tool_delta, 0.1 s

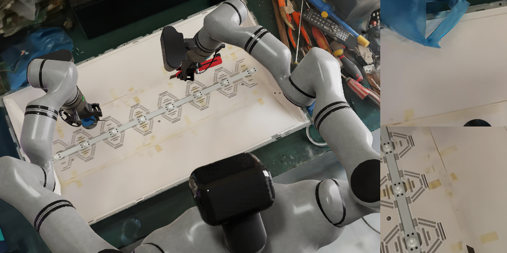R -25 1193 449, -31 95 -1, -11 -3 99, 15. L -267 1184 317, 1 100 -1, 97 0 26, 44. Camera 1260, 0 97 24, 100 0 0

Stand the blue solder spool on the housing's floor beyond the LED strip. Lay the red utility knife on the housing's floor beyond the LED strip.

R498499507500500500485 L501500507500500500456
